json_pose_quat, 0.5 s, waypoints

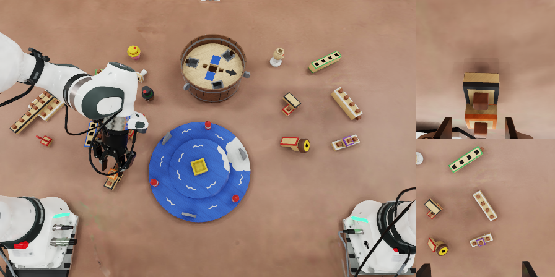R 495 -527 495, -15 3 -99, -3 -100 -3, 88. L 156 323 56, -65 25 -71, -34 -94 -2, 55. Camera 0 1 849, 32 1 -95, 1 -100 0
{"right": {"position": [0.495, -0.527, 0.495], "rotation": [0.016, -0.997, 0.016, 0.074], "gripper": 0.088}, "left": {"position": [0.156, 0.323, 0.056], "rotation": [0.073, -0.912, 0.158, 0.371], "gripper": 0.055}}

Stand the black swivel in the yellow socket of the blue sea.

{"left": {"position": [0.139, 0.324, 0.038], "rotation": [0.070, -0.909, 0.167, 0.376]}}
